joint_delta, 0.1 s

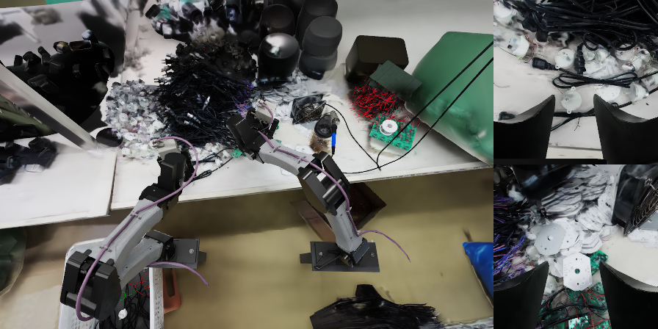R joints 45 131 95 -7 64 44, 480 -31 88, 87 -40 -30, -44 -89 -9, 65. L joints -19 61 28 -7 -23 -26, 291 267 86, 79 15 -59, 25 -96 10, 49. Camera -31 16 920, 37 2 -93, 2 -100 -2

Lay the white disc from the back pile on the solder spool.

R500498495501495498499 L501504500497502502500
